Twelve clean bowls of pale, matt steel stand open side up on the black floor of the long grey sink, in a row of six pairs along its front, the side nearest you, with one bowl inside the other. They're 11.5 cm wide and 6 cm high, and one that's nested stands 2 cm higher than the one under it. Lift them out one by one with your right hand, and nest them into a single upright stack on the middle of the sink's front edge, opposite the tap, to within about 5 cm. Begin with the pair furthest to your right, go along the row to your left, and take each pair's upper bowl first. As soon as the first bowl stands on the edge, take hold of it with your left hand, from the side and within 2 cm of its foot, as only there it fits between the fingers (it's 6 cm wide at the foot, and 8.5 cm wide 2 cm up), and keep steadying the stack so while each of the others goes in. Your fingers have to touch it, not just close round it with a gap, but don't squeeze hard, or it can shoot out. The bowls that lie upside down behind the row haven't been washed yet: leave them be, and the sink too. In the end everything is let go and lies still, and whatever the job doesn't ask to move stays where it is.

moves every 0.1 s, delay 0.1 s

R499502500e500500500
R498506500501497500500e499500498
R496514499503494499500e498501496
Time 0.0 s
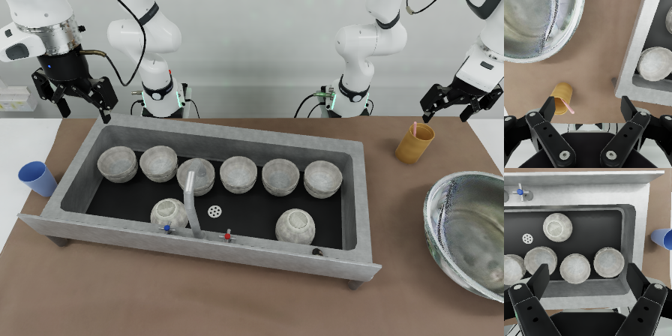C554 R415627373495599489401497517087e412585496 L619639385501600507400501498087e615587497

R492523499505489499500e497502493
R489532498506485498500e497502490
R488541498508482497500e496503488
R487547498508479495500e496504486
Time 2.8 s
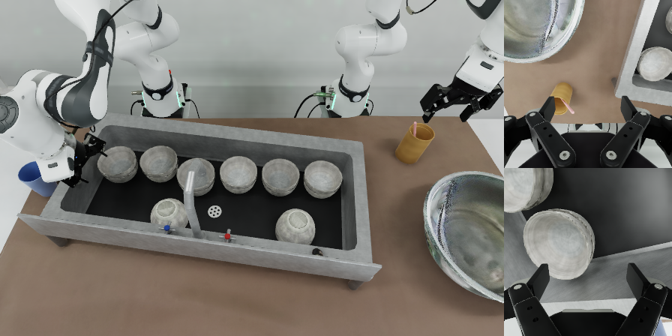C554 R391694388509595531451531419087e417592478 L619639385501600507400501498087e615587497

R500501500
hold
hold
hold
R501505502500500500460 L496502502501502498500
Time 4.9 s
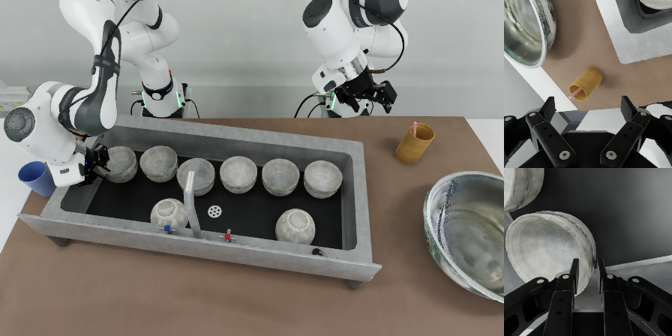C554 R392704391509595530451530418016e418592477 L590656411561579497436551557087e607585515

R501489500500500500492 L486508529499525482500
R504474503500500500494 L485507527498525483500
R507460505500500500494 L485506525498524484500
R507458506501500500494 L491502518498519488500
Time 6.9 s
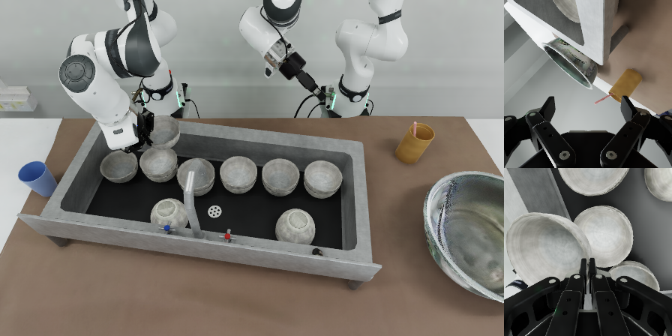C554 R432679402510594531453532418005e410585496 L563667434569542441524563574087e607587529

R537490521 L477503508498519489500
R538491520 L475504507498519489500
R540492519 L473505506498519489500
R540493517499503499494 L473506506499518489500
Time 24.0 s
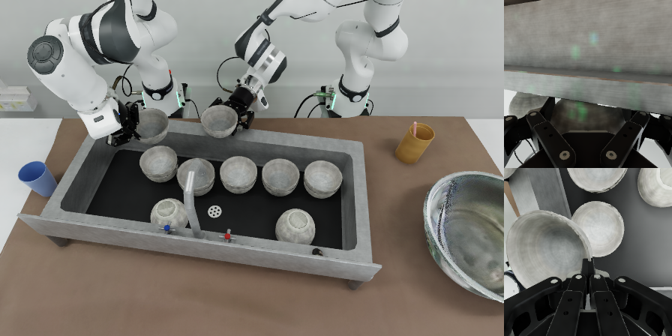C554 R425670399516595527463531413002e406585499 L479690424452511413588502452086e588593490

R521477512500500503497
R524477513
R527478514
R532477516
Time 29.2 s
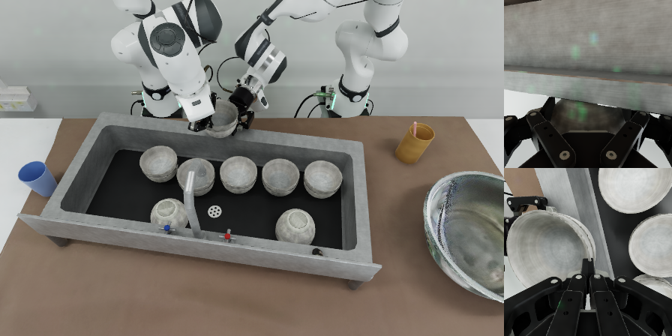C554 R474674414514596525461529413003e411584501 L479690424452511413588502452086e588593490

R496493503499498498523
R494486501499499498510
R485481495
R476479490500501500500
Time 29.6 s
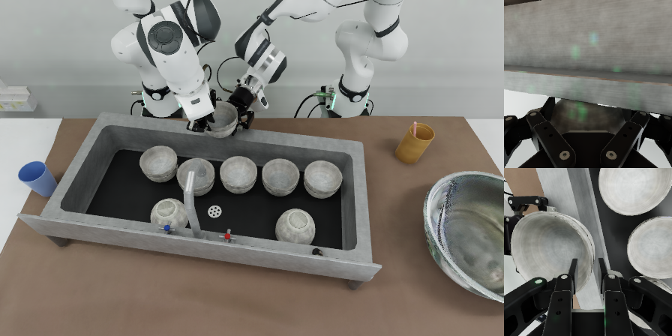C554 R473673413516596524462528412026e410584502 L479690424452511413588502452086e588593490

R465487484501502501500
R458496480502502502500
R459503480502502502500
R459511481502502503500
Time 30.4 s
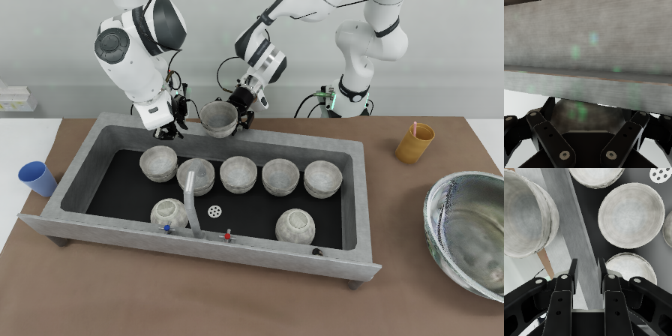C554 R453673405520595524458531415026e408584501 L479690424452511413588502452086e588593490

R467527480501501505500
R463530478501501504500
R469525481501501504500
R468526481501501504500
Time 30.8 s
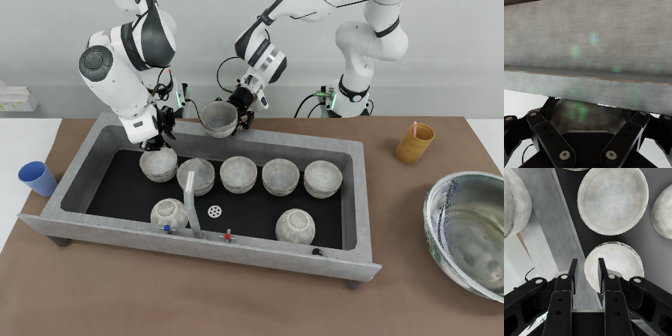C554 R444679400519595525456531416026e409585498 L479690424452511413588502452086e588593490

R468527480501502503500
R467528479501502503500
R473524482501502502500
R476523483502501503500
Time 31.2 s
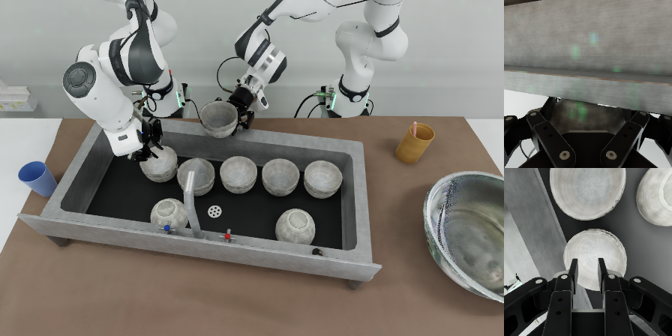C554 R434685396518595525454530417026e411585494 L479690424452511413588502452086e588593490

R480520484502501503500
R482518484501501503500
R483515484
R485512484
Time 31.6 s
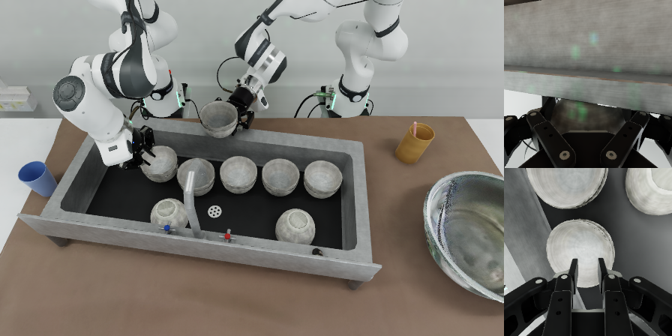C554 R429691394518595525452531418026e413586491 L479690424452511413588502452086e588593490

R489509486
R491508487
R493509488
R493510489
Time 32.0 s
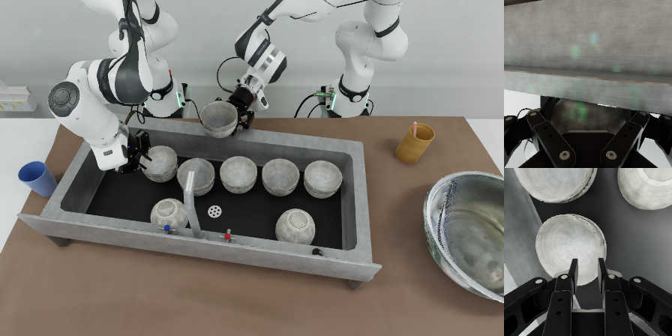C554 R426693393518595525452531418026e414587489 L479690424452511413588502452086e588593490

R492511489
R491512489501500502500
R493510490
R494507491
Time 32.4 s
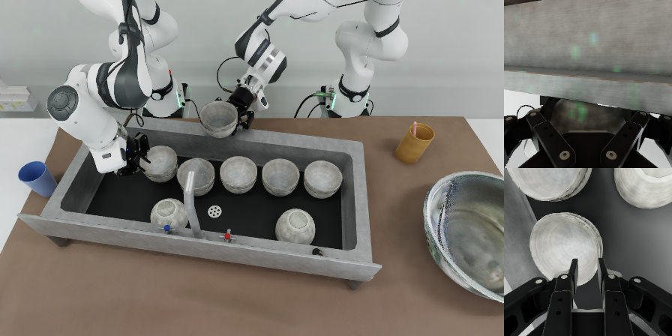C554 R425695392519595525452531418026e415587488 L479690424452511413588502452086e588593490

R496505491
R497503491
R497503491
R497503491
R497503492
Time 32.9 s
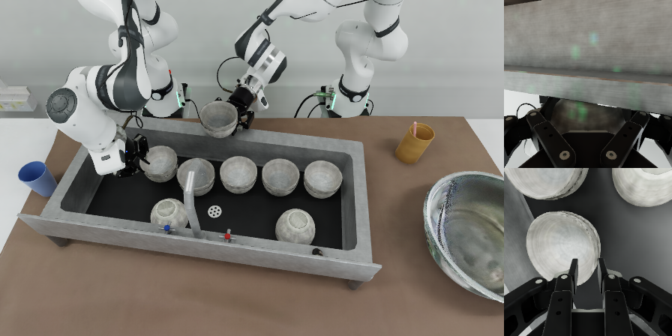C554 R424696392518595525451531418026e416588487 L479690424452511413588502452086e588593490

R498503494
R499502497
hold
R501498502
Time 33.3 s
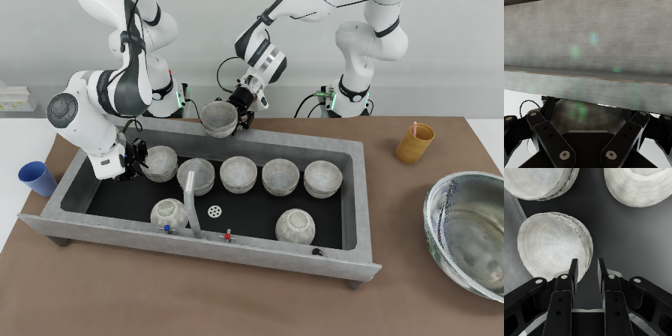C554 R423697389516595525451530418026e418589485 L479690424452511413588502452086e588593490

R501497504
R501496504
R501497503
R502498503
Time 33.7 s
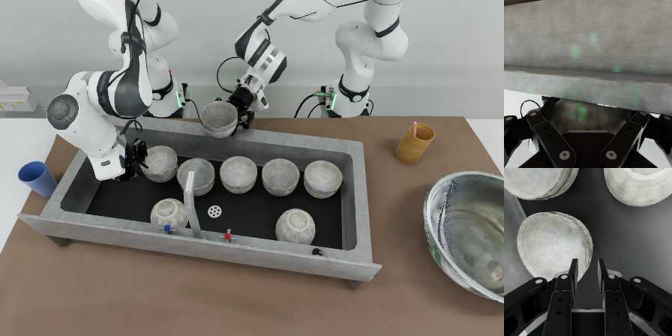C554 R423697389516595526451531418026e418589484 L479690424452511413588502452086e588593490

R502498503
R502498502
R501498502
R501498502
R500498502
R503509505
R505520508
R505524509
R505526508
R503519504
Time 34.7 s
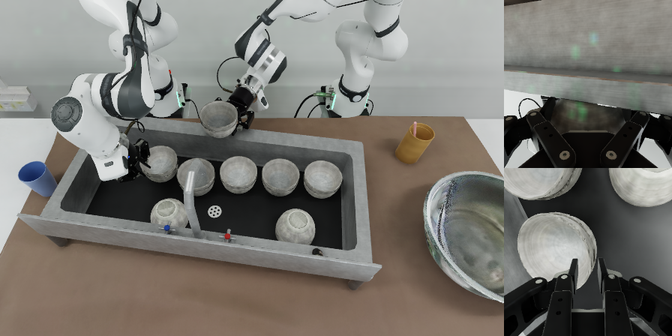C554 R424700391517595527451532419026e418589484 L479690424452511413588502452086e588593490

R502513501
R501509499
R500507498
R500507498
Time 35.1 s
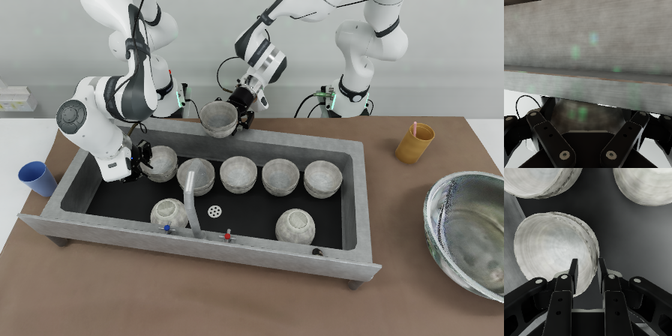C554 R425703393517595527451532419026e419589484 L479690424452511413588502452086e588593490

R501506499
R501504499500500500474
R500501499500500500474
R499495499500500500476
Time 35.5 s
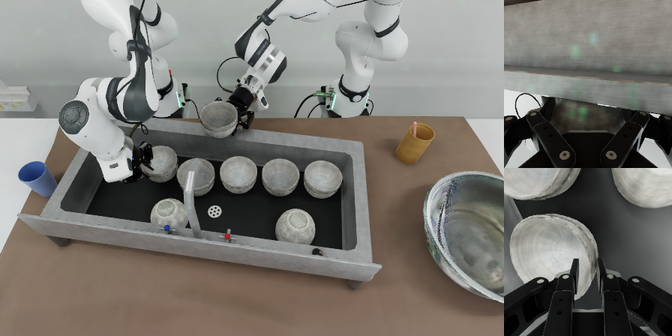C554 R425704392517595526451531418016e419589484 L479690424452511413588502452086e588593490

R499491499500500501492
R501477500
R504463502
R512444506
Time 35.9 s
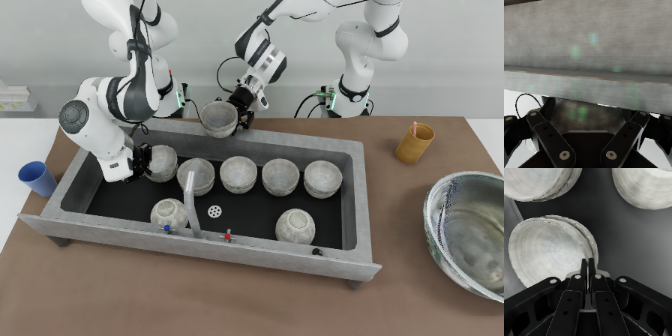C554 R426703392517595525452531418004e418589485 L479690424452511413588502452086e588593490

R517429511
R521421514
R523419516501501503496
R523422518501501503496
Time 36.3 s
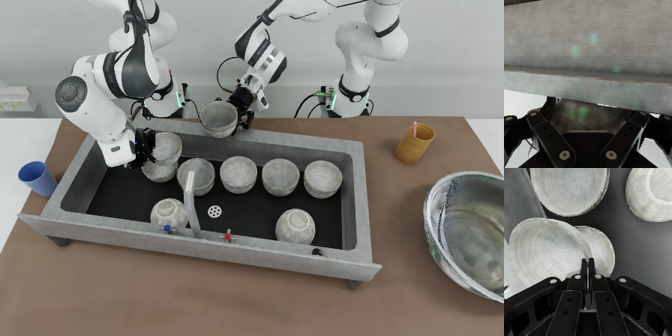C554 R433686394519595526453532418004e414586491 L479690424452511413588502452086e588593490

R523426518501501504496
R526431519500501505496
R530436520500502506496
R531449521500502506496
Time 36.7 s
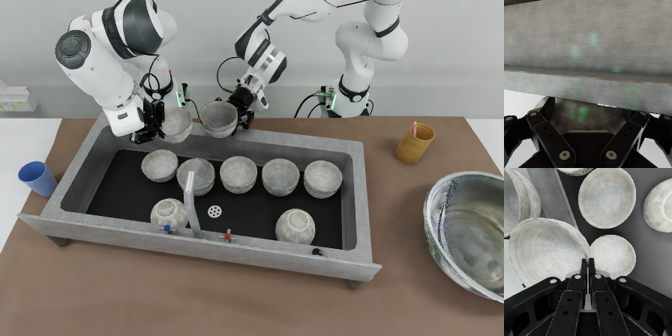C554 R444665399521594526454533418004e409585498 L479690424452511413588502452086e588593490

R530461522501502506496
R524472520501501506496
R525483520501502506496
R526489520500502505496
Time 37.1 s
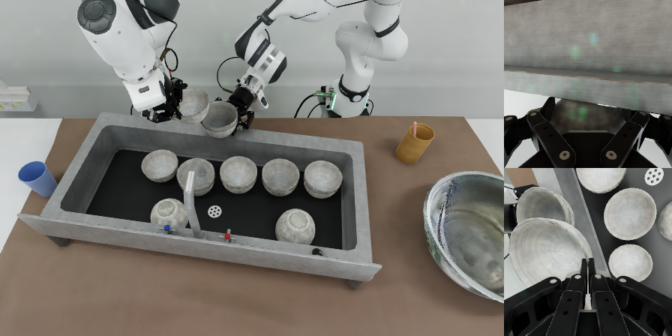C554 R456655405520594526454533418004e408584501 L479690424452511413588502452086e588593490

R526492521500502505496
R517494517500502504496
R514498515500502503496
R510501513500503503496
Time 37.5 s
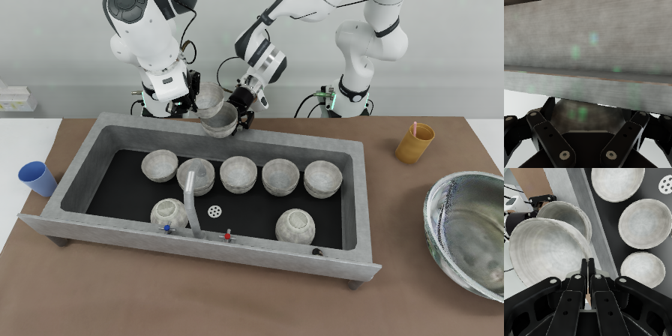C554 R466653409518595527454532417004e409584502 L479690424452511413588502452086e588593490

R509503512500503502496
R509503512499503502496
R508502511499503502496
R504500509499503501496
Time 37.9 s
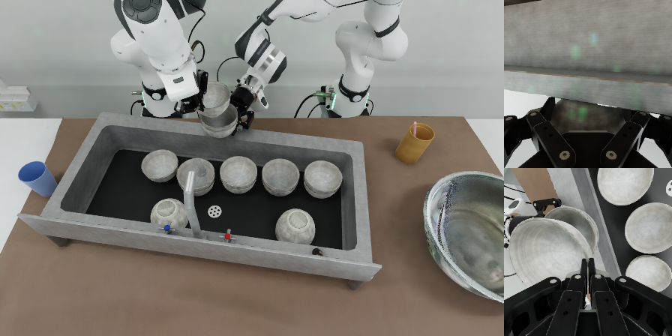C554 R470655412517595527454532417004e410584502 L479690424452511413588502452086e588593490

R502500508500503501496
R501501507500503501496
R502502507500503501496
R504503508500503501496
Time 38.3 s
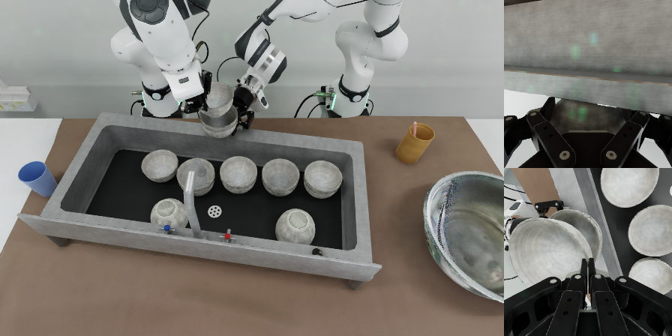C554 R472656413517595527454531417004e410584502 L479690424452511413588502452086e588593490

R503502507500503501496
R502500506500503501496
R500497505500504501496
R499496504500504501496
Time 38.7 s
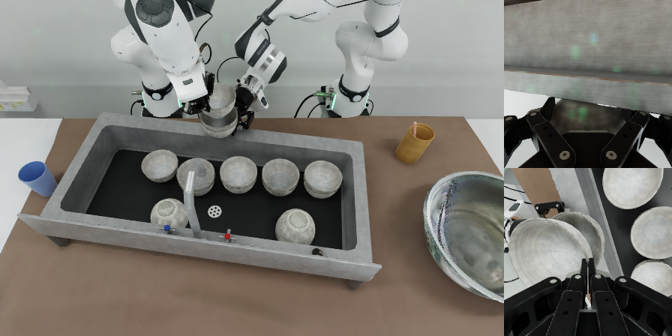C554 R473658414516595527454531417004e410584502 L479690424452511413588502452086e588593490

R498496504499504500496
R498496504499503500496
R498496504
R498497504
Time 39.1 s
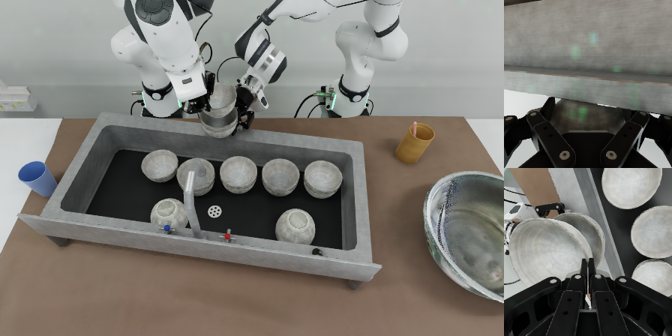C554 R473657414517595526452531418004e409584503 L479690424452511413588502452086e588593490

R498499502
R498501500
R498502498
R498502498
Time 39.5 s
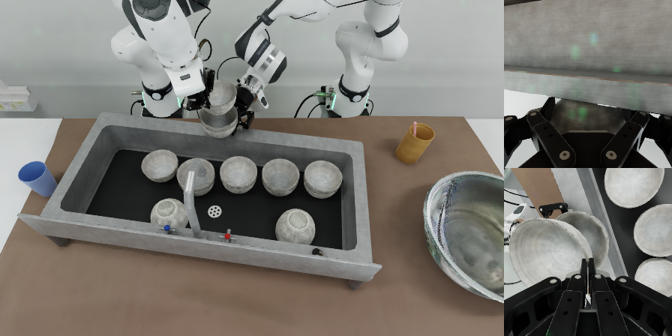C554 R473656416518595526451532419004e408584504 L479690424452511413588502452086e588593490

R498501497
R498501497
R498501498
R499501498
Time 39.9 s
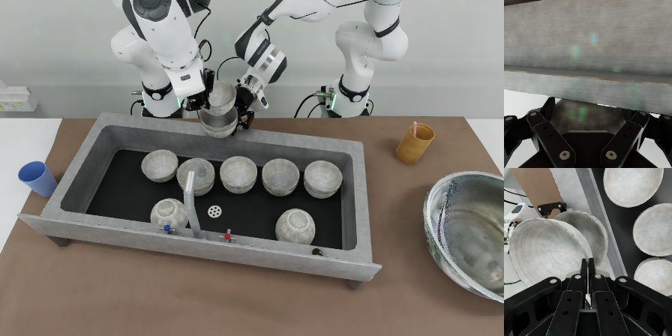C554 R473657415517595526451531418004e408584504 L479690424452511413588502452086e588593490

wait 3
R501511500501500502496
R501522500501500503496
R502532501502500503496
R502538500502500503496
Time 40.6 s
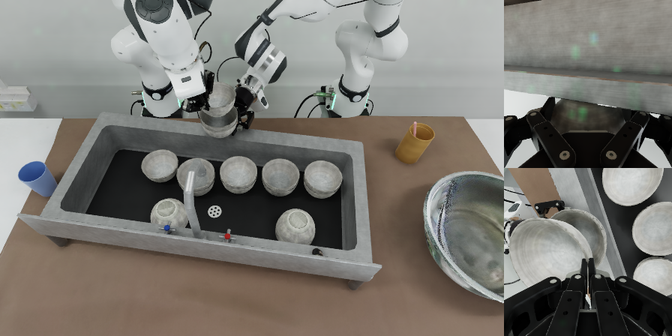C554 R473659416516595526451530418004e408584504 L479690424452511413588502452086e588593490

R501533499
R501525498
R501514497
R501507497
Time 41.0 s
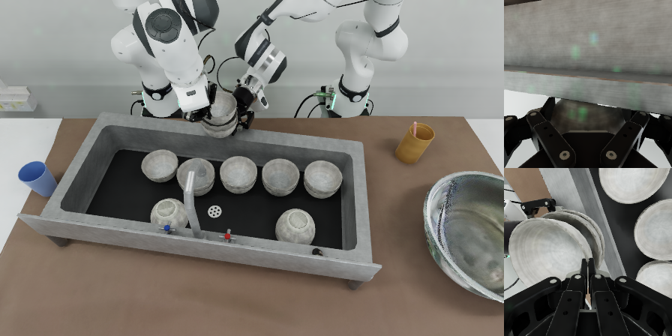C554 R473668416514595527450530419004e409584503 L479690424452511413588502452086e588593490

R500503497
R500503497
R500502497500499500522
R500502497500499500522
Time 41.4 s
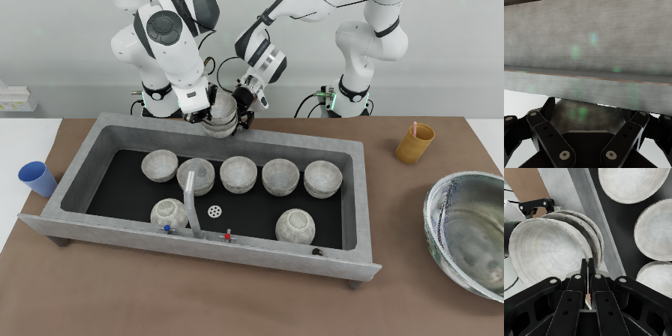C554 R473668416514595527450530419004e409584503 L479690424452511413588502452086e588593490

R498495495500499500521
R496489493500499500509
R489484488500501500500
R480481484
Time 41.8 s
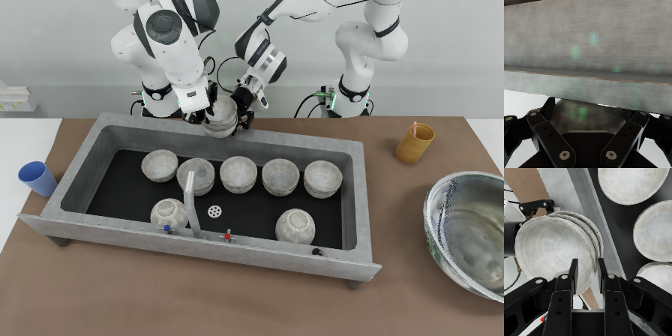C554 R473667415514595526450530419025e409584503 L479690424452511413588502452086e588593490

R468489481501503500500
R460498479501505500500
R465503483502504501500
R465511485502504501500
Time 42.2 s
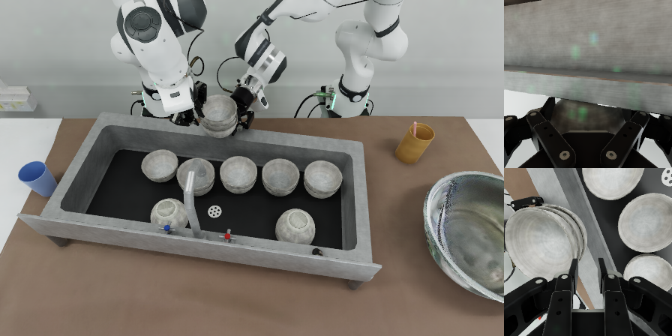C554 R465665410517595525447530420025e408584502 L479690424452511413588502452086e588593490

R466518487501504501500
R463524486501505501500
R472520490501504500500
R471523490500504500500
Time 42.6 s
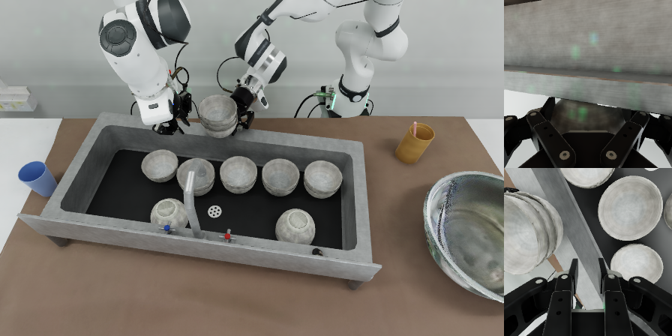C554 R455669405517595525443530423025e408584501 L479690424452511413588502452086e588593490

R471525490500504500500
R467529488500504499500
R474523492500503500500
R473524491500503499500
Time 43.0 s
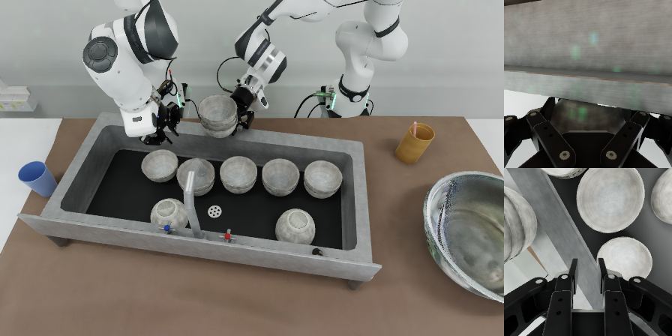C554 R446676402518595524440530426025e408584500 L479690424452511413588502452086e588593490

R472525490500504499500
R468528488500505499500
R476523491501504499500
R476524491501504498500
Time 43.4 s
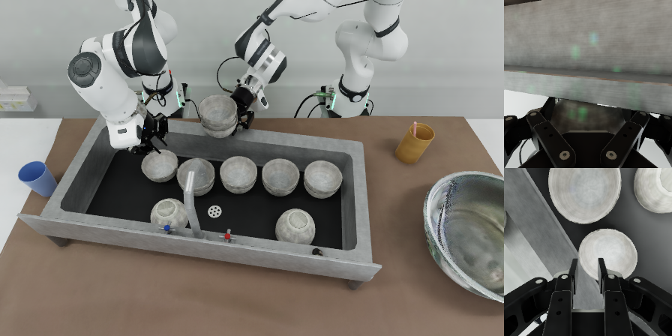C554 R437683399518596522437529428025e409585498 L479690424452511413588502452086e588593490

R476526490500504497500
R475528488500505497500
R481523491500504497500
R484521492501504497500
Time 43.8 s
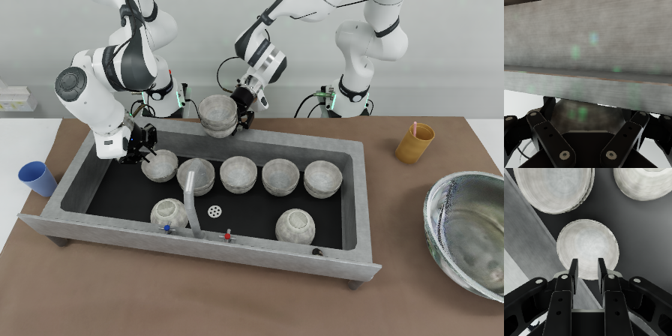C554 R428690396518596522435528430025e410585495 L479690424452511413588502452086e588593490

R488519493501504496500
R489518493500504496500
R490517493500504497500
R492514494500503497500
